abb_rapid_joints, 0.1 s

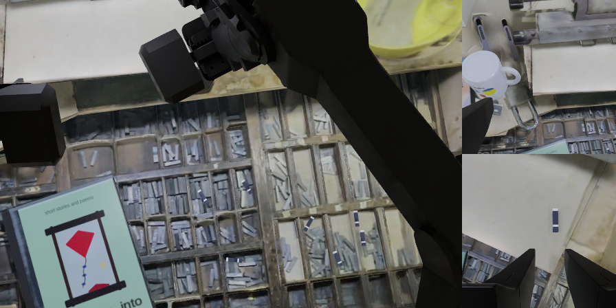R joints 27 117 112 -56 1 0, 449 1 173, 44 22 -87, 45 -89 1, 20. L joints -1 70 74 -45 1 -1, 350 224 277, 76 -2 -65, -1 -100 2, 86. Camera 98 12 797, 33 -2 -94, -5 -100 0
T_ROB_R: MoveAbsJ [27.5,116.6,111.6,-55.5,0.6,0.2], vmax, fine, tool0;
T_ROB_R: g_MoveTo 20.2;
T_ROB_L: MoveAbsJ [-0.6,69.5,73.7,-44.6,0.6,-0.8], vmax, fine, tool0;
T_ROB_L: g_MoveTo 86.0;

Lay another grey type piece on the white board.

T_ROB_R: MoveAbsJ [28.0,113.8,109.4,-56.1,1.0,1.0], vmax, fine, tool0;
T_ROB_R: g_MoveTo 31.6;
